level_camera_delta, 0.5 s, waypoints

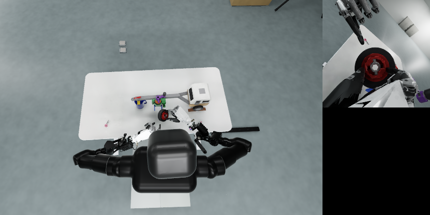R 45 977 310, -96 29 5, -16 -66 73, 38, tips -17 114 200, -17 169 214, -29 117 165, -49 121 160, -70 124 156. L -14 981 250, 63 27 72, 70 -59 -39, 45, tips 18 97 206, 20 172 209, 30 114 158, 51 119 153, 72 125 149. Camera 1207, 1 94 35, 100 -1 0

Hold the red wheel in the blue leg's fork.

R500501499500500500462t500500500i500501500 L525512526497499499497m500500500
